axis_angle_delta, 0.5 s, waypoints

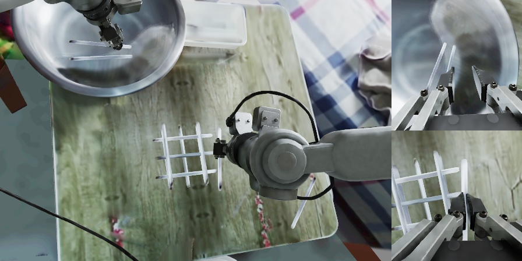R 335 -76 58, 25 -3 -97, -9 -100 0, 7. L 551 162 135, 9 -27 -96, -91 -41 3, 26. Camera 151 197 848, 27 -26 -93, -7 -97 25

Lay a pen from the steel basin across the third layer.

right position: 1.5 7.5 -0.2; rotation: -0.02 -0.05 1.00 9.8; gripper: 0.0
left position: 5.9 4.6 -8.8; rotation: 0.06 -0.05 -1.00 26.7; gripper: 2.6
